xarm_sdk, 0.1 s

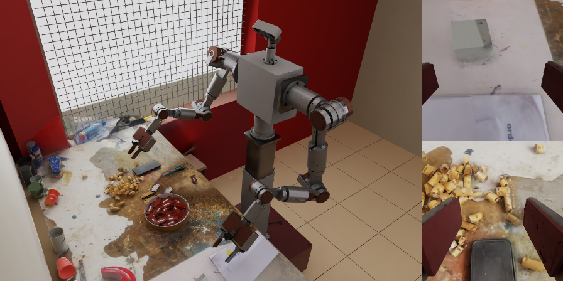R 613 -413 145, 73 0 -68, 2 -100 2, 47. L 544 417 130, 72 1 -69, 0 -100 -2, 84. Base. Camera 1069 1155 1316, -44 -70 -56, -84 54 0
right.set_servo_cartesian([613.4, -413.2, 144.9, 178.1, -46.7, 2.6])
right.set_gripper_position(473)
left.set_servo_cartesian([544.0, 417.1, 130.3, -178.5, -46.4, -1.2])
left.set_gripper_position(850)
base.move(0.0, 0.0, 0.0)

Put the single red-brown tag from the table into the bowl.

right.set_servo_cartesian([613.4, -413.2, 145.0, 178.3, -46.8, 2.6])
right.set_gripper_position(466)
left.set_servo_cartesian([544.2, 417.1, 130.3, -178.5, -46.4, -1.2])
base.move(9.2, 4.2, 0.0)
